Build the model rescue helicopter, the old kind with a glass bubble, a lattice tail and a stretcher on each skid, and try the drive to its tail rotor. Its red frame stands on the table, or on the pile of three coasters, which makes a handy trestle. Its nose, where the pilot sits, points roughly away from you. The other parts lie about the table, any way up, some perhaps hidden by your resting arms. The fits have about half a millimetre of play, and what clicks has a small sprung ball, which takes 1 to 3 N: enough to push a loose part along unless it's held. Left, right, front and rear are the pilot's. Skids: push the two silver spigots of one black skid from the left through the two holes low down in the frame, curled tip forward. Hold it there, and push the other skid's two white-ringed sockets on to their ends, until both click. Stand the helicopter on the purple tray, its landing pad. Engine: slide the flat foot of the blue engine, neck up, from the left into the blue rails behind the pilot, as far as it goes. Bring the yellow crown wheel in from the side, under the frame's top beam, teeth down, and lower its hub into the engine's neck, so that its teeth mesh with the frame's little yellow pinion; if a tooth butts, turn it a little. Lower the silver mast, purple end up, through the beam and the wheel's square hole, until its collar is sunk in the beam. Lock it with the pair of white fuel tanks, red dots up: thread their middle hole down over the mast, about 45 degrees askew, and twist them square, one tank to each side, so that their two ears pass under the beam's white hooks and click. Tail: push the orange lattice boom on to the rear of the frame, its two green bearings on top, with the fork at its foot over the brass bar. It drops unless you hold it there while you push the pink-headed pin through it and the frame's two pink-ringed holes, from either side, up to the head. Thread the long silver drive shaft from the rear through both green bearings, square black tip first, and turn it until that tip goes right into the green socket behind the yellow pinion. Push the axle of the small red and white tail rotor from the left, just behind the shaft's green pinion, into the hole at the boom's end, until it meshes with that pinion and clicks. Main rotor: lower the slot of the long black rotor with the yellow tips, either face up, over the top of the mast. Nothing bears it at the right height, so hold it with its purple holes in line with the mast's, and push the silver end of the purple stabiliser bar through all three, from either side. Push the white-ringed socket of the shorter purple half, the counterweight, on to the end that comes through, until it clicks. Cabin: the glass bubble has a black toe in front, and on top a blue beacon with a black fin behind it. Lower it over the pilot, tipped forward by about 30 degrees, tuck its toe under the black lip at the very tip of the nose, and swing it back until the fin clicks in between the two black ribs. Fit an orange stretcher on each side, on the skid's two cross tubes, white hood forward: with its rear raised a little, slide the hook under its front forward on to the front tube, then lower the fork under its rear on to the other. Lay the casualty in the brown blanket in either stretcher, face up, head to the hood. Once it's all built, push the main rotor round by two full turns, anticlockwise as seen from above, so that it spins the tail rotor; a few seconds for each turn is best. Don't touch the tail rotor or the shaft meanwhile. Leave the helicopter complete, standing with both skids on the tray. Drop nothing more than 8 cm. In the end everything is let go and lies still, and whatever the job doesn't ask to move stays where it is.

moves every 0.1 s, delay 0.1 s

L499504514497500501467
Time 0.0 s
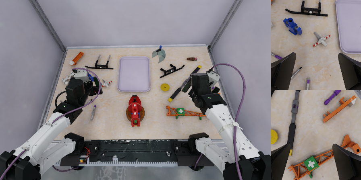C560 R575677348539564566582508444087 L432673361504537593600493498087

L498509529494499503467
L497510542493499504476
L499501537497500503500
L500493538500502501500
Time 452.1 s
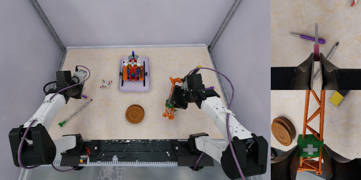C560 R539690336458582538586550487044 L410693357503580560594518471011

R472484513526471506490 L541485522504533496490
R472483513527471506490 L541485522504533496490
R471482513528471506490 L543484522505533495490
R471483513528472506490 L544484522506534495490
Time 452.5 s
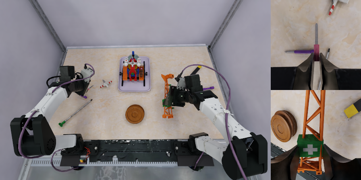C560 R534689338447575540584551518044 L420692363524580555580516442011

R471483513529472506490 L544485521507534494490
R471483513529472506490 L544485520507533493490
R476483511524478505490 L535486514506525494490
R477484511523480505490 L534485513507523493490
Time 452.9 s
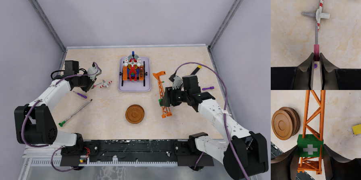C560 R530689339438568540578547541044 L428692368539578548564515425011

R478485509521481505490 L532485511507522493490
R478486508520482506490 L532485512507522493490
R480486507517485506490 L527486510506517493490
R481486507516486506490 L525486508505515493490
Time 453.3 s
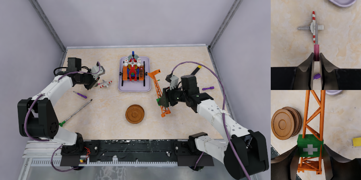C560 R527688340433562540572541556044 L434692371549576543551515415011

R481485507515487506490 L523486507505514493490
R481486506515487505490 L524485508505514494490
R482486505515487505490 L524486507505513494490
R483486505514487505490 L523487506505513494490
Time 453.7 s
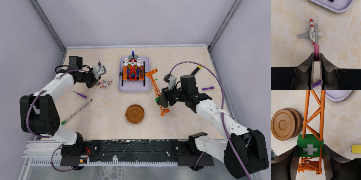C560 R526688341430559540568537564044 L437691373555574540543516411011

R483487505514488506490 L523487505505512493490
R483487505513489506490 L521487505505511493490
R484486504512490506490 L518486504504509494490
R486486503510491506490 L516486504504507495490
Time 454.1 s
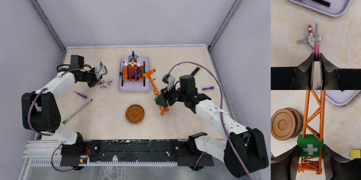C560 R524688341428557539564534569044 L439692374559572537537516409011

R487486503509492505490 L515486503504506495490
R487487503508493505490 L514487502503505495490
R488487503508494505490 L514487502503505495490
R489488503507495505490 L513487502503505496490
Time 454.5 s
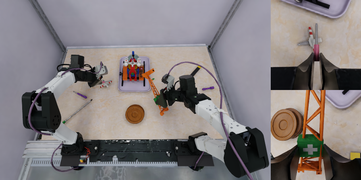C560 R523687342426555538561533572044 L440691374560571536535517408011

R492490503506496504490 L511488502502504496490
R496493502504498502490 L508492501502502497490
R498496501 L503497499
L501499499
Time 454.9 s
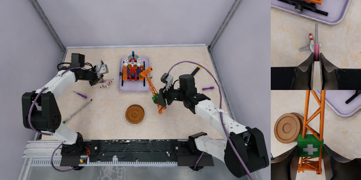C560 R521685342422550538557531576044 L443688375564568535532518407011

hold
hold
hold
hold
hold
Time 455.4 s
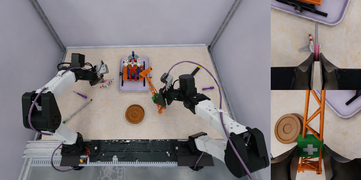C560 R520684342422550538557530577044 L443688375565568535532518407011

hold
R502502500
R501502500
R501502500
R501502500
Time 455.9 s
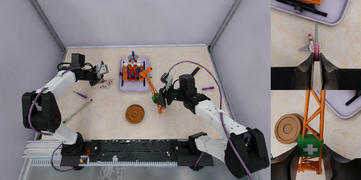C560 R520684342422550538557530577044 L444688375565568535532518407011

R501502500
R501502500
R501502500
R496501501505495500490 L508501504502508498490
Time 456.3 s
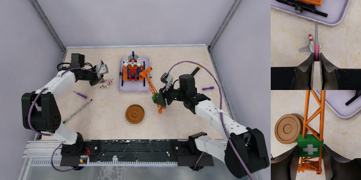C560 R521684342422550538557530577044 L444688375565567536532518407011

R491501502511490500490 L518501509504515495490
R486500503517485501490 L526500513507522492490
R482498505522481502490 L531501516509526490490
R480496506524480503490 L530501514510527488490
R479493507526479504490 L530500512511527486490
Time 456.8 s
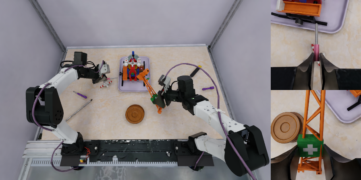C560 R518686342419547535549520585044 L449688379573562529518523404011

R478492507528479505490 L531499511509523488490
R478491507528479505490 L532500511507520489490
R478491506529479505490 L525500506504514493490
R478490506529479505490 L516500503502510495490
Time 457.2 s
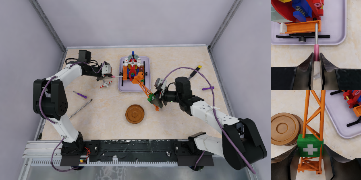C560 R514687344413539530534502594044 L457688383583552519502531405011

R479491505530480506490 L507501500500506496490
R479491504530480506490 L503501500499504497490
R480492504530481506490 L502503500498503497490
R479490504530481506490 L502503500497502498490
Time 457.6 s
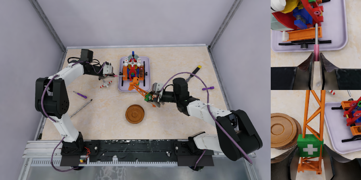C560 R509687345408531524518480596044 L460688383585550516498534406011

R480490504531481506490 L501504500497502498490
R481491503531482507490 L500502499
R482492502531482507490
R482493501531483507490
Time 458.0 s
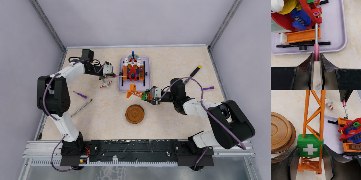C560 R504688347404522516505457590044 L461689383586549513496532405011

R482492500531483507490
R483492500532484508490
R484493500532484508490
R485493500532485508490
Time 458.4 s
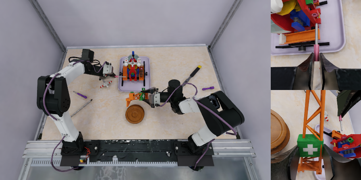C560 R500689348401515508497436577044 L461688383587549512496531405011

R485493499532485508490
R485491500532485508490
R485491501532486509490
R485490503533486509490
